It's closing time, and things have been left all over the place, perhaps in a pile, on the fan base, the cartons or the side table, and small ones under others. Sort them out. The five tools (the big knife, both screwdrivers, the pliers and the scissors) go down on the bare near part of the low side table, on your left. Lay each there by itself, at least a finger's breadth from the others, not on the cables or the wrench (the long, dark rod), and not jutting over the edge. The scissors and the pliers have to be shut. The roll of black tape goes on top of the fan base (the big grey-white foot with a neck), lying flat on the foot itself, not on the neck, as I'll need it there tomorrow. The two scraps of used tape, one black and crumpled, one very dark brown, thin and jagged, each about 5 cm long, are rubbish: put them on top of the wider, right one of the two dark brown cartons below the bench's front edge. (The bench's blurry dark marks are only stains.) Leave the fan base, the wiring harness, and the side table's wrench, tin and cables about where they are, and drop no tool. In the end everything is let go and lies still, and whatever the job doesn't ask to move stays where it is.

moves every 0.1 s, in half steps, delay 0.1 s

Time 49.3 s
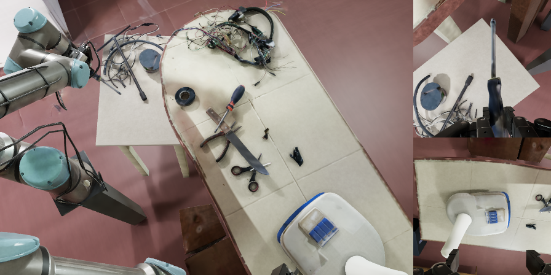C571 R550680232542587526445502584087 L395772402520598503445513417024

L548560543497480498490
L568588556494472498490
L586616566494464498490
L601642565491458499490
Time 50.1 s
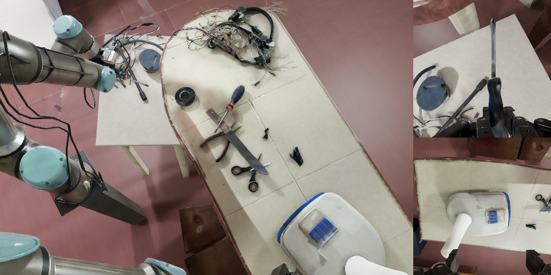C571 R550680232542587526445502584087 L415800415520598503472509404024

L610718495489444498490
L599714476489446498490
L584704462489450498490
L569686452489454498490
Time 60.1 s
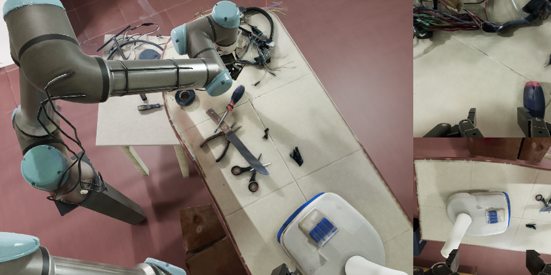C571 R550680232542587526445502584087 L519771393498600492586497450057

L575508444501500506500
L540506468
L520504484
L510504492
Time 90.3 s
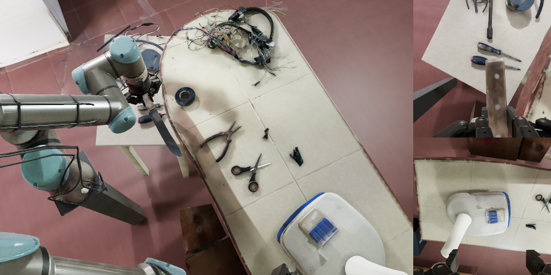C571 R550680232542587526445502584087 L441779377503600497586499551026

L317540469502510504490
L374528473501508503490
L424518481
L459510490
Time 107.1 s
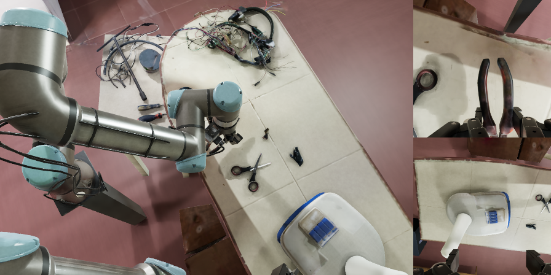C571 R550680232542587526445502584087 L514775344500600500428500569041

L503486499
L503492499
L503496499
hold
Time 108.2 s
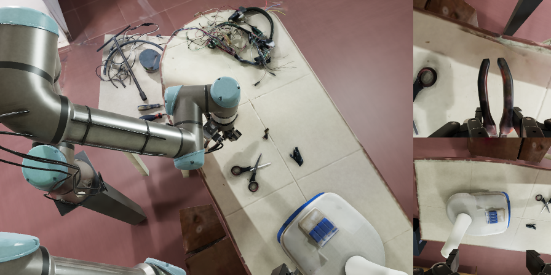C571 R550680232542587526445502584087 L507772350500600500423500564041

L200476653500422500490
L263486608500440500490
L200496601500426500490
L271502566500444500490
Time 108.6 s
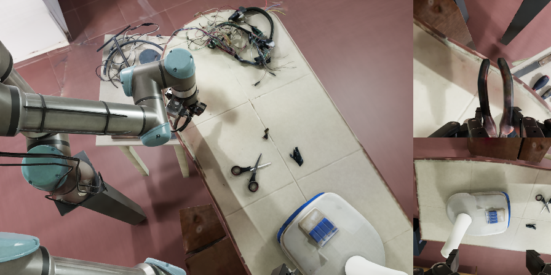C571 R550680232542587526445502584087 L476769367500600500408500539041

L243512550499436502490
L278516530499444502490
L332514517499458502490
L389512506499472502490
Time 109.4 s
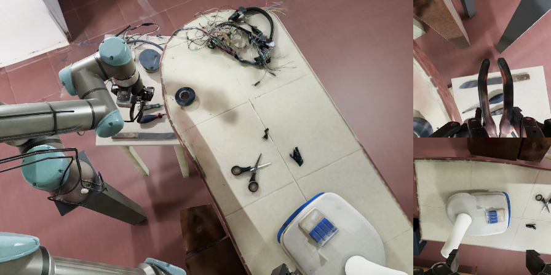C571 R550680232542587526445502584087 L441770373500600500400500509041

L496502499
hold
hold
hold
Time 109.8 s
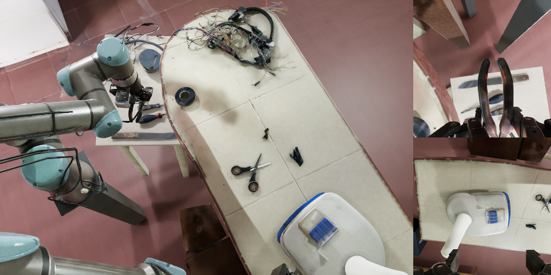C571 R550680232542587526445502584087 L440771373500600500400500508041

hold
L502504504
L501514517
L499530535
L493552558500498500490
L487576582500496500490
L474602602500494500490
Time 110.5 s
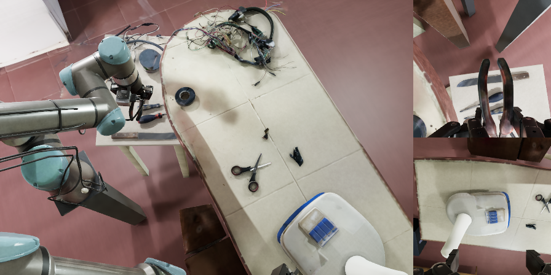C571 R550680232542587526445502584087 L439775378500600500400500508041

L457628618500492500490
L434654627500492500490
L410676627500492500490
L384694620500492500490
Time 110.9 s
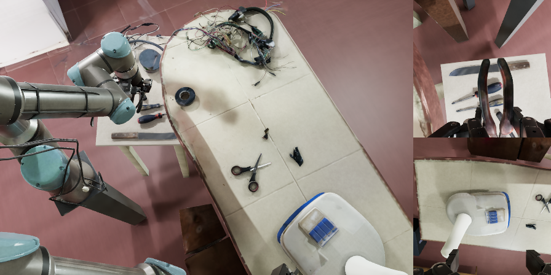C571 R550680232542587526445502584087 L434791392500600500400500505041

L402654589500494500490
L384662575500492500490
L370670561500492500490
L350684548500492500490
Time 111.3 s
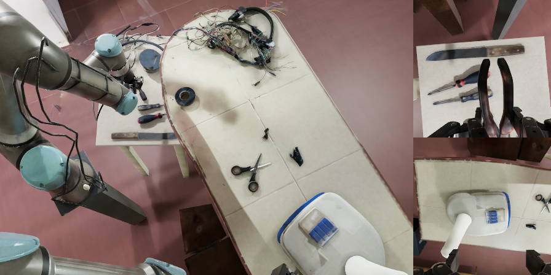C571 R550680232542587526445502584087 L421811404500600500400500502041

L336692529500492500490
L331688510500492500490
L339674491500492500490
L357652478500494500490
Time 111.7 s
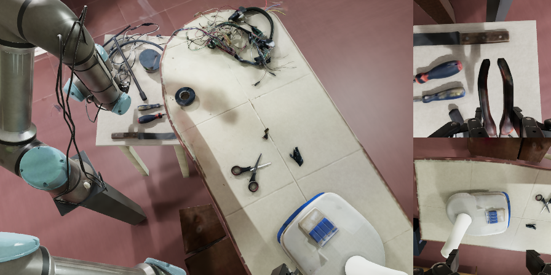C571 R550680232542587526445502584087 L401834407500600500400500498041

L382624473
L414592475
L444558480
L467534488
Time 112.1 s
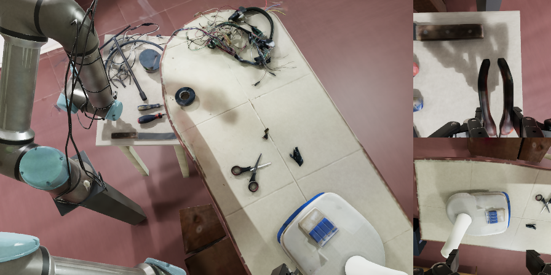C571 R550680232542587526445502584087 L388848404500600500400500497041

L483518494
L492510497
L497504498
L500502500
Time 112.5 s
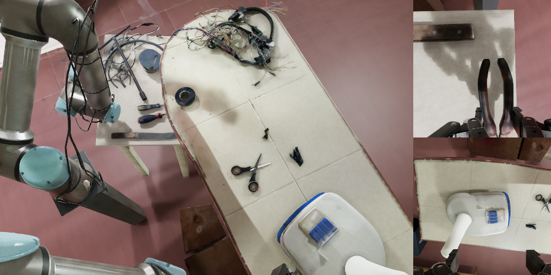C571 R550680232542587526445502584087 L386850403500600500400500497041

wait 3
L502512501
L503524499
L504536501
L504542501
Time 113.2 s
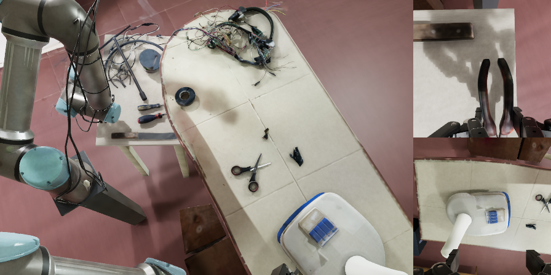C571 R550680232542587526445502584087 L386852404500600500400500497041

L504542501
L504536501
L503530499
L503520499500498500518
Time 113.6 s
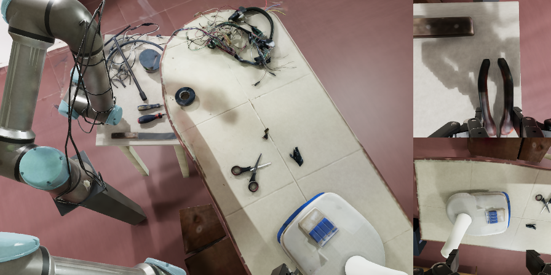C571 R550680232542587526445502584087 L386856404500600500400500497041

L503512499500498500518
L502506501500498500518
L502502501500500500518
L502500501500500500518
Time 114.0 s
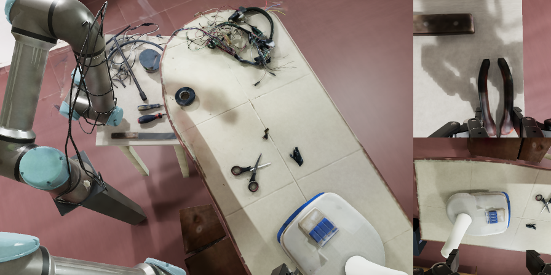C571 R550680232542587526445502584087 L386858404500600500400500496055

hold
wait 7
L500488500
L500476500
L498464499
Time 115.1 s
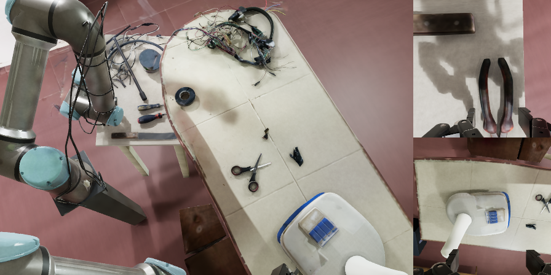C571 R550680232542587526445502584087 L387857404500600500400500496059

L498456499
L498456499
L498454499500500500519
L500454500500500500519
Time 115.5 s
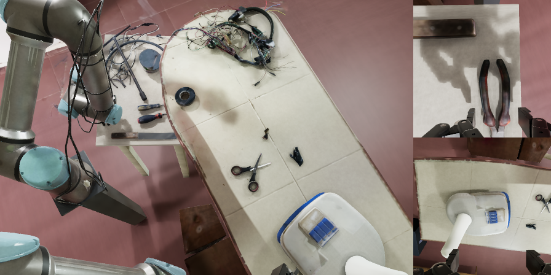C571 R550680232542587526445502584087 L387852404500600500400500496059

L500454500500500500519
L500464500500500500519
L498476499500500500510
L498486499
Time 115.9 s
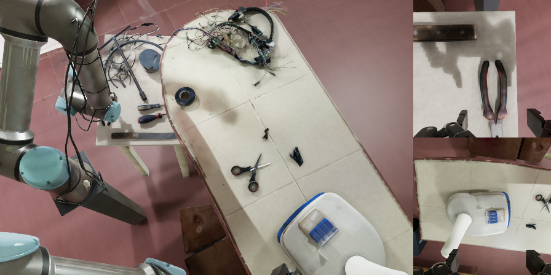C571 R550680232542587526445502584087 L387847404500600500400500496078

L498494499
hold
hold
hold
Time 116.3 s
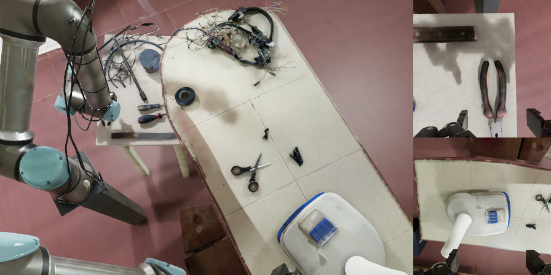C571 R550680232542587526445502584087 L386846404500600500400500496078

hold
L504494501
L520478506500506500500
L542454513500512500500
L568426516500522500500
L596396517500530500500
L619366511500538500500
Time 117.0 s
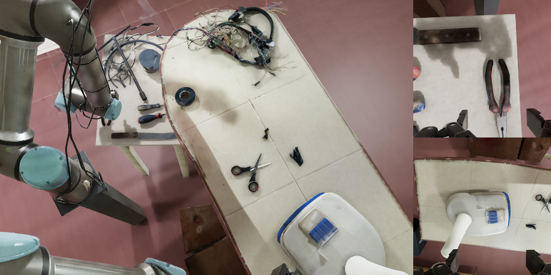C571 R550680232542587526445502584087 L392840405500600500400500502078

L637342498500544500500
L648322482500550500500
L653308459500554500500
L649300437500556500500
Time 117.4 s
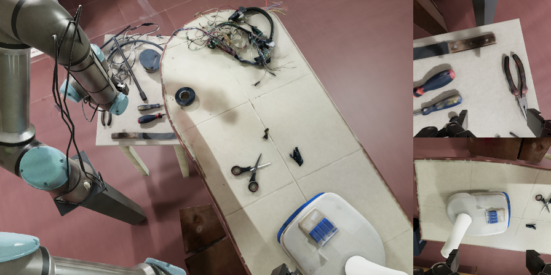C571 R550680232542587526445502584087 L408821405500600500402500521078

L639300414500558500500
L623306396500560500500
L604318381500558500500
L582336374500556500500
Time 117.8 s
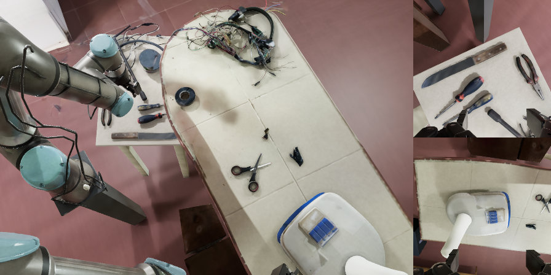C571 R550680232542587526445502584087 L425797395500600500410500544078

L560354375500552500500
L540376380500548500500
L524398394500542500500
L513422413500534500500
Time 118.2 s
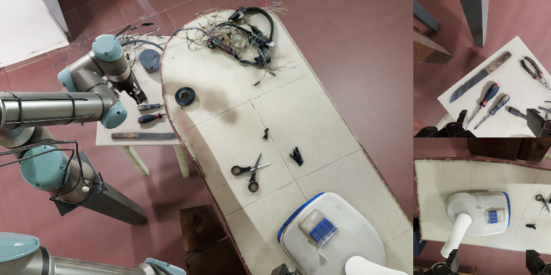C571 R550680232542587526445502584087 L432779380500600500421500562078

L506446435500524500500
L503468459500516500500
L501482477500510500500
L500492488
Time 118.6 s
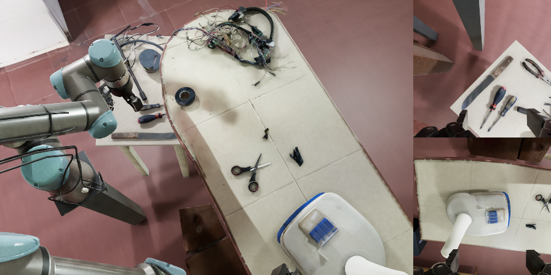C571 R550680232542587526445502584087 L433773373500600500428500569078

L502496494
hold
hold
hold
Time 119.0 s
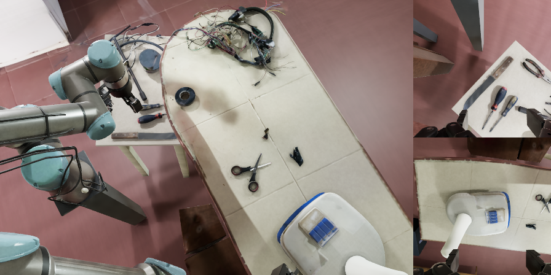C571 R550680232542587526445502584087 L433772372500600500429500570078

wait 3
L518498502
L565490502
L640478498
L727470481
L701474481
L764476450500502500500
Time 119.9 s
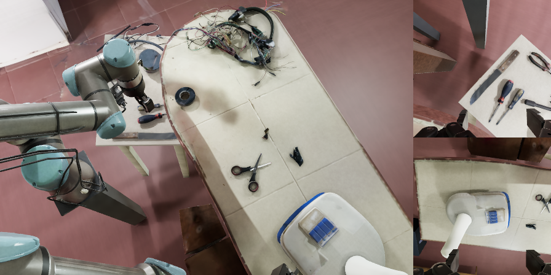C571 R550680232542587526445502584087 L451770372500600500429500570078

L701486454
L762490413
L701496426
L759504373500502500500
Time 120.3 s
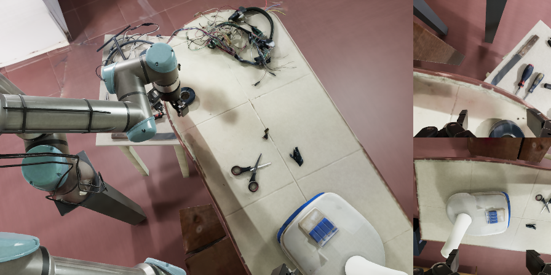C571 R550680232542587526445502584087 L479768365500600500429500571078

L699506396
L744516341500504500500
L684514371
L712526321
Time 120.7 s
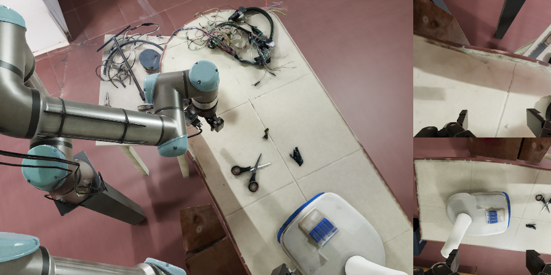C571 R550680232542587526445502584087 L506769350500600500430500572078

L657522358
L669530324
L656534315
L632532333
